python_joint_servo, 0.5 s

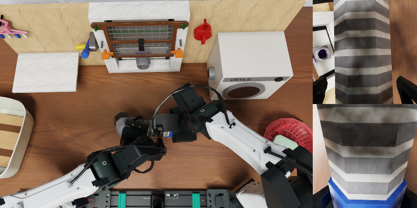R joints 35 86 48 -36 -13 -60, 225 -50 73, 8 34 -94, 99 8 12, 58. L joints -59 63 28 -17 -31 58, 211 60 115, 72 -20 -67, -64 20 -74, 81. Camera 13 8 914, 33 0 -94, 0 -100 0
right.servo_j([0.605, 1.505, 0.840, -0.623, -0.234, -1.042])
right.gripper.move(0.058)
left.servo_j([-1.029, 1.103, 0.489, -0.290, -0.543, 1.010])
left.gripper.move(0.081)

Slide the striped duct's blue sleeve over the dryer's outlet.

right.servo_j([0.603, 1.497, 0.840, -0.617, -0.242, -1.045])
right.gripper.move(0.017)
left.servo_j([-1.081, 1.038, 0.517, -0.411, -0.575, 0.964])
